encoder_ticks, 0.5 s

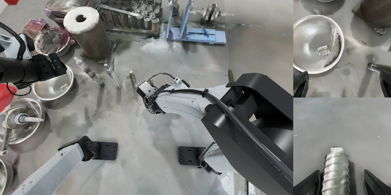R joints 46 106 46 -31 49 91, 275 -126 15, 53 -52 -66, -70 -71 -1, 60. L joints 25 68 62 -52 0 0, 271 358 200, 48 23 -85, 42 -91 -1, 97. Camera 77 -5 540, 31 4 -95, 5 -100 -2
2568,3251,2575,1695,2600,3085,60,2333,2818,2748,1462,2046,2050,97

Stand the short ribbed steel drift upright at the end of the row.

2453,3111,2675,1520,2333,2947,60,2333,2818,2748,1462,2046,2050,98
